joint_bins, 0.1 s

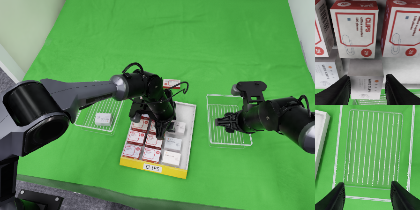R joints 16 89 -48 -4 32 7, 323 -225 127, 36 9 -93, 19 -98 -2, 50. L joints -38 125 -88 -21 45 -116, 323 -37 60, 0 -34 -94, 100 -4 1, 37. Camera 12 -38 689, 51 8 -85, 15 -99 0

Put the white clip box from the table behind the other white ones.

128 128 128 128 128 128 127 128 129 129 127 126 129 70
